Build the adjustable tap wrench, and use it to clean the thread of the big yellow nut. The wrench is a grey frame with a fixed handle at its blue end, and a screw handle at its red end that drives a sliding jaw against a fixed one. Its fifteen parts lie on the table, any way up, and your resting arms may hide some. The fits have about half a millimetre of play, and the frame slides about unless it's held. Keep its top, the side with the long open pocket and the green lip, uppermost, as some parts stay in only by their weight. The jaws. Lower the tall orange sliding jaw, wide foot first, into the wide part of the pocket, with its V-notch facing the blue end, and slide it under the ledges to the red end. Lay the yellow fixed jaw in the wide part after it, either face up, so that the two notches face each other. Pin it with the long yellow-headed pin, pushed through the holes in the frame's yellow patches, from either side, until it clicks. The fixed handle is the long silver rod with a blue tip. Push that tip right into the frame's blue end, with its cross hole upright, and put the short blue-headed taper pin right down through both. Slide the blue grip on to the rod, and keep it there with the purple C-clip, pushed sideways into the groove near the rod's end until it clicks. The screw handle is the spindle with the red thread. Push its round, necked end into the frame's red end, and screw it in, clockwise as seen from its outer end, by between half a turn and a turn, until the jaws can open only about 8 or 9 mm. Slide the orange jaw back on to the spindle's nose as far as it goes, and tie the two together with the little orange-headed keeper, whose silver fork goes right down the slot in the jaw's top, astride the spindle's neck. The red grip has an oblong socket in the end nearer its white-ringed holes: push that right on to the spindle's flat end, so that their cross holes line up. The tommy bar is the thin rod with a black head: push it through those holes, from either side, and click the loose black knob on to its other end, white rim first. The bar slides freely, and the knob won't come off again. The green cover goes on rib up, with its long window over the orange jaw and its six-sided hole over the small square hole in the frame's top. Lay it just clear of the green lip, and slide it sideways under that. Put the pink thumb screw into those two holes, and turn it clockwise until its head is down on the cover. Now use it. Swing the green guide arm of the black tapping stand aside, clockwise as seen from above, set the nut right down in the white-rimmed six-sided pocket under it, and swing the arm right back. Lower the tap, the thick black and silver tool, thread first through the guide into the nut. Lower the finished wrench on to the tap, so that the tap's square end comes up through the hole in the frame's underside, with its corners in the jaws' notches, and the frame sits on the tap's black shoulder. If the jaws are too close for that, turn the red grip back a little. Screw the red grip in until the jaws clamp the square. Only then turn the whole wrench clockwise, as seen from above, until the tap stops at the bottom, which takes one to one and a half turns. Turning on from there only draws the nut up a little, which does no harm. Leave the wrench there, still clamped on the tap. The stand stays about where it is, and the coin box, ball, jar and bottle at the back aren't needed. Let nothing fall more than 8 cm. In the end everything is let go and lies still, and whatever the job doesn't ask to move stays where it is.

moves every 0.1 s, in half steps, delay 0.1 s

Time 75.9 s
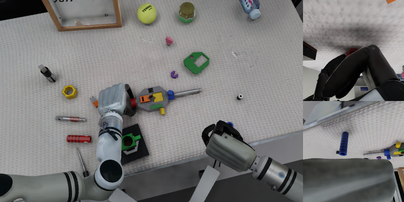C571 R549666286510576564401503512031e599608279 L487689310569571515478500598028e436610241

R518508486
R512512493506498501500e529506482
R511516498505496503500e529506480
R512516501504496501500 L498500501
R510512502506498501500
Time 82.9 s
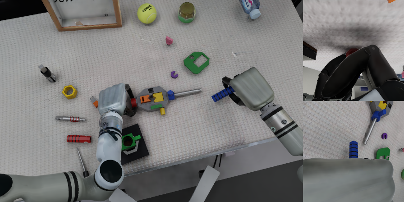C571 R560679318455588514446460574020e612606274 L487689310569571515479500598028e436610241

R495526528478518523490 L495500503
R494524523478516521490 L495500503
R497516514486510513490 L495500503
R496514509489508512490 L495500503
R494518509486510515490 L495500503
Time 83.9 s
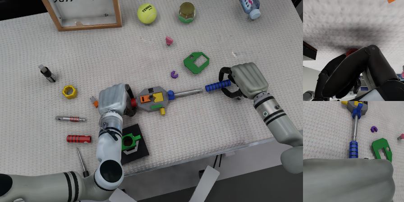C571 R557687326433574504473470591020e611609273 L487689310569571515479500598028e436610241

R494516501489508512490 L495500503
R496512501492506506490 L495500503
R498506500 L495500503
L495500503
L495500503
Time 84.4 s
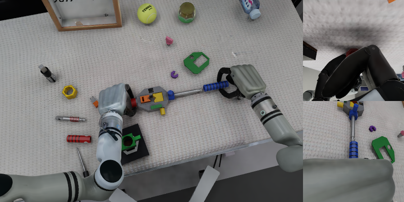C571 R556689326428570503479474594020e610610272 L487689310569571515479500598028e436610241

L495500503
L495500503
L495500503
L495500503
L495500503
L495500503
L495500503
L495500503
L495500503
L495500503
R499502498 L495500503
R497504495504500499490 L495500503
R499502498 L495500503
L495500503
L495500503
L495500503
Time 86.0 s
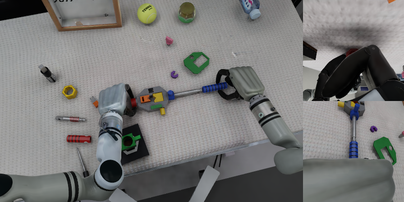C571 R556690325429570504479473594020e609612272 L487689310569571515479500598028e436610241

L495500503
L495500503
L495500503
L495500503
L495500503
L495500503
L495500503
L495500503
L495500503
R499502498 L495500503
L495500503
R493502496 L495500503
R488500497 L495500503
R484500496 L495500503
R482498498 L495500503
R483500496 L495500503
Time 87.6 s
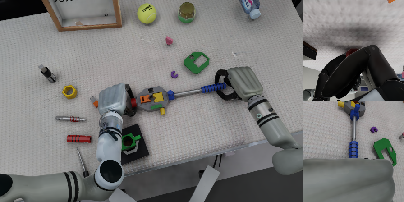C571 R554690325429570504478472594020e609612271 L487689310569571515479500598028e436610241

R483500496 L495500503
R488500497 L495500503
R494498499 L495500503
L495500503
L495500503
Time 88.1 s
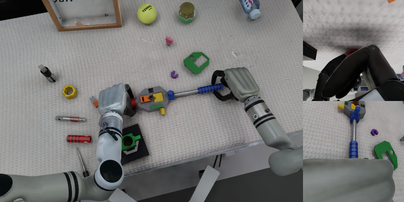C571 R552690324429570504478472594020e607613272 L487689310569571515479500598028e436610241

L495500503
L495500503
L495500503
L495500503
L495500503
L495500503
L495500503
L495500503
L495500503
R486500497 L495500503
R472500495 L495500503
R463502491 L495500503
R463502491 L495500503
R463500491 L495500503
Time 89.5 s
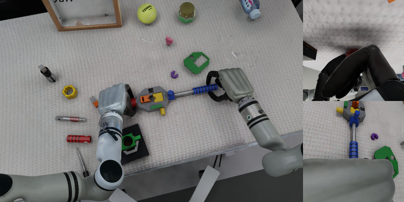C571 R547690324429571505479472594020e605614272 L487689310569571515479500598028e436610241

R456500485499498504490 L496500501
R458500486 L498500501
R463502491
R475502492
R479500493 L498500501
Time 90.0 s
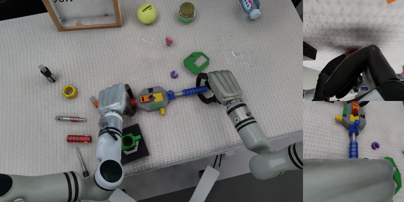C571 R539690322428570505479472594020e601617272 L487689310569571515478500598028e436610241

R477500494 L498500501
R475500492 L498500501
R485500494 L498500501
R485500494 L498500501
R483500494 L496500501
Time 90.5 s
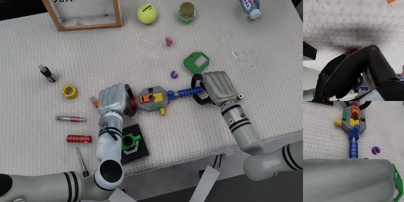C571 R535690321429570505479472594020e598618272 L487689310569571515478500598028e436610241

R481500493 L498500501
R481500493 L498500501
R483500494 L495500503
R489500495 L495500503
R493500496 L496500501
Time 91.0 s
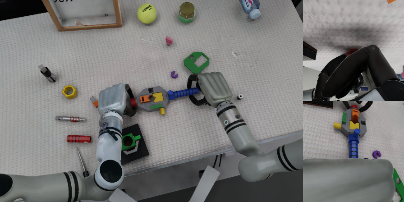C571 R532690320429570505479472594020e597619272 L487689310569571515478500598028e436610241

R495500497 L498500501
R495500497 L495500503
R494500499 L495500503
R494500499 L495500503
R497500497 L495500503
R497500497 L495500503
R497500497 L495500503
R497500497 L495500503
R497500497 L495500503
R497500497 L495500503
L495500503
L495500503
R498500500500500502514 L498500501500500500514
R498500500500500500509 L500500502500500500508
R500498498500500500516 L498498501500500500521
